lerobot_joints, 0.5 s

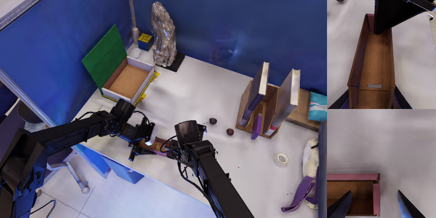R joints 27 118 89 -41 10 30, 423 -102 34, 34 2 -94, -4 -100 -4, 68. L joints -15 133 94 -26 49 62, 430 22 10, -1 -82 -58, -100 1 0, 49. Camera 166 -77 747, 50 13 -86, 24 -97 0
{"right_j1.pos": 27.4, "right_j2.pos": 117.9, "right_j3.pos": 89.2, "right_j4.pos": -40.7, "right_j5.pos": 9.5, "right_j6.pos": 29.7, "right_grip.pos": 78, "left_j1.pos": -15.4, "left_j2.pos": 132.6, "left_j3.pos": 93.6, "left_j4.pos": -26.0, "left_j5.pos": 48.6, "left_j6.pos": 62.2, "left_grip.pos": 56}

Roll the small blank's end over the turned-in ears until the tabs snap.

{"right_j1.pos": 24.7, "right_j2.pos": 111.1, "right_j3.pos": 84.3, "right_j4.pos": -38.1, "right_j5.pos": 5.1, "right_j6.pos": 19.3, "right_grip.pos": 77, "left_j1.pos": -15.5, "left_j2.pos": 132.7, "left_j3.pos": 93.5, "left_j4.pos": -26.1, "left_j5.pos": 48.7, "left_j6.pos": 62.2, "left_grip.pos": 45}
